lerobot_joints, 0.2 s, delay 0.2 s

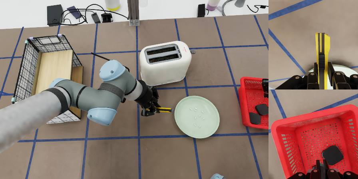R joints 53 -87 120 -125 -90 -16, 450 -539 112, 0 0 -100, -35 -94 0, 9. L joints -114 -110 -113 -45 58 -95, 415 -85 85, -16 -48 -87, 95 -32 0, 20. Camera 173 -23 799, 43 4 -90, -2 -100 -6
{"right_j1.pos": 53.1, "right_j2.pos": -87.1, "right_j3.pos": 119.5, "right_j4.pos": -124.6, "right_j5.pos": -89.6, "right_j6.pos": -16.5, "right_grip.pos": 10, "left_j1.pos": -113.9, "left_j2.pos": -109.7, "left_j3.pos": -112.8, "left_j4.pos": -44.9, "left_j5.pos": 58.4, "left_j6.pos": -94.9, "left_grip.pos": 23}

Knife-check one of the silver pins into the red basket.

{"right_j1.pos": 53.0, "right_j2.pos": -83.9, "right_j3.pos": 122.1, "right_j4.pos": -130.2, "right_j5.pos": -89.6, "right_j6.pos": -16.6, "right_grip.pos": 0, "left_j1.pos": -113.9, "left_j2.pos": -109.7, "left_j3.pos": -112.8, "left_j4.pos": -44.9, "left_j5.pos": 58.4, "left_j6.pos": -94.9, "left_grip.pos": 0}
